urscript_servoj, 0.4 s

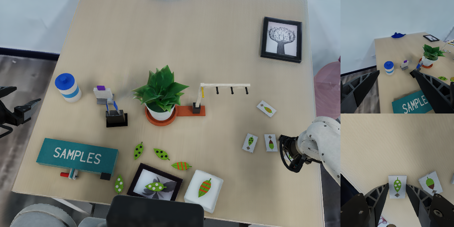R joints -31 -15 4 -94 -43 -33 50, 393 -400 14, 15 -7 -99, 43 90 0, 37. L joints 129 -42 -152 -120 -39 53 -48, 356 415 285, 77 -29 -57, -34 -94 1, 80. Camera 20 -25 988, 43 6 -90, 13 -99 0
servoj([-0.5425, -0.2705, 0.0765, -1.6350, -0.7493, -0.5701, 0.8651]) # right
rq_move(136) # right
servoj([2.2515, -0.7379, -2.6541, -2.0900, -0.6827, 0.9311, -0.8361]) # left
rq_move(0) # left

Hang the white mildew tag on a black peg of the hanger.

servoj([-0.5091, -0.2340, 0.0988, -1.6777, -0.7085, -0.5959, 0.9133]) # right
rq_move(158) # right
